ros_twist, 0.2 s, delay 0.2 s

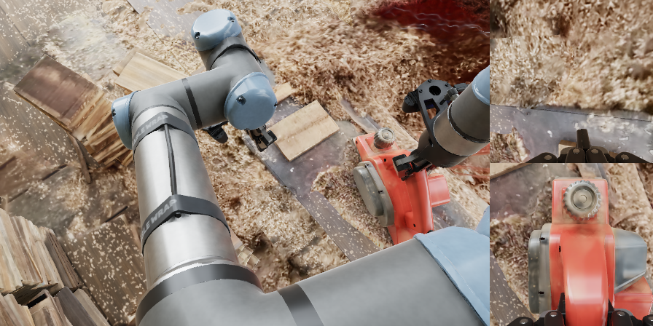R 415 -60 128, -1 0 -100, 17 -99 0, 33. L 523 218 66, -23 -25 -94, 82 48 -32, 0. Camera 194 281 811, 37 -3 -93, -9 -100 0

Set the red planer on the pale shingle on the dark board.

right_twist: {linear: {x: 0.000, y: 0.000, z: 0.060}, angular: {x: 0.00, y: 0.00, z: 0.00}}
right_gripper: {position: 0.000}
left_twist: {linear: {x: 0.000, y: 0.000, z: 0.000}, angular: {x: 0.00, y: 0.00, z: 0.00}}
left_gripper: {position: 0.000}
